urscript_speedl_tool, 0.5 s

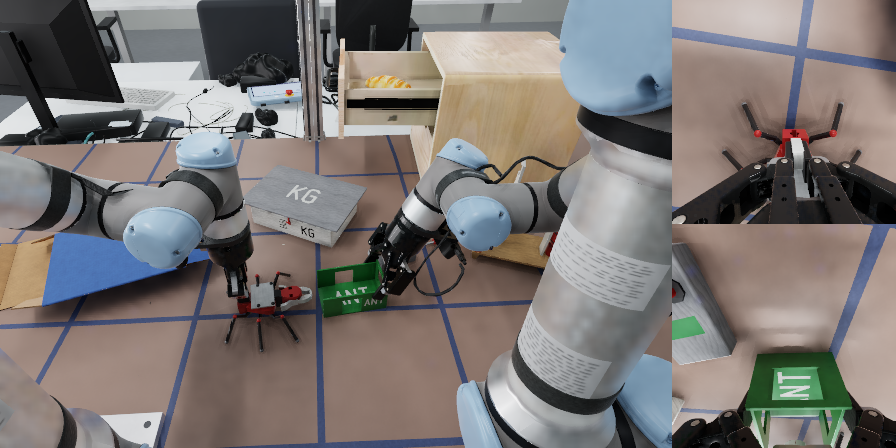R 67 605 524, -45 89 -9, 19 -1 -98, 80. L -180 586 478, 0 100 1, -19 -1 98, 11. Camera 644, 0 65 76, 100 1 0

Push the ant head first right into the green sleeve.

speedl(in_tool([-0.001, 0.000, 0.000, 0.00, 0.00, 0.00]), a=5) # right
rq_move(140) # right
speedl(in_tool([-0.004, -0.001, -0.008, 0.01, 0.00, 0.00]), a=5) # left
rq_move(255) # left
